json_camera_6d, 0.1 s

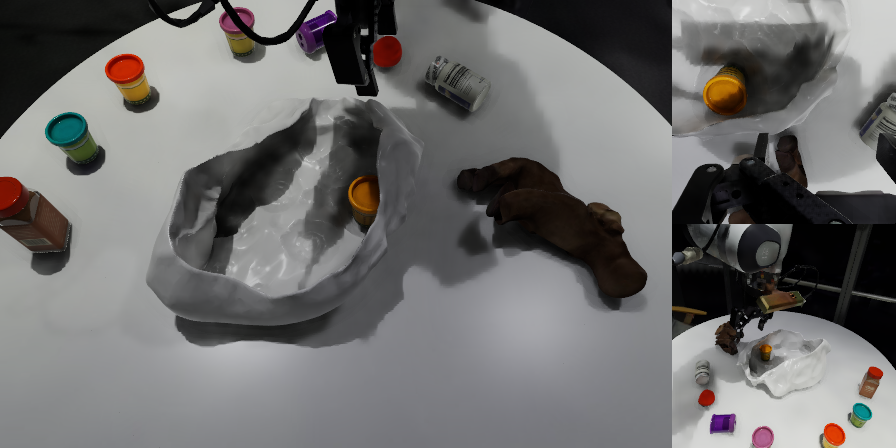R 44 -170 525, 24 45 86, 27 -88 39, 77. Camera 563, 0 -46 -89
{"arm": {"position": [0.044, -0.170, 0.525], "rotation": [-0.931, -0.139, 0.337, 0.271, -0.881, 0.387], "gripper": 0.077}}

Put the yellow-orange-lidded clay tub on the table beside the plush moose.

{"arm": {"position": [0.020, -0.130, 0.509], "rotation": [-0.923, -0.035, 0.384, 0.197, -0.898, 0.393], "gripper": 0.077}}
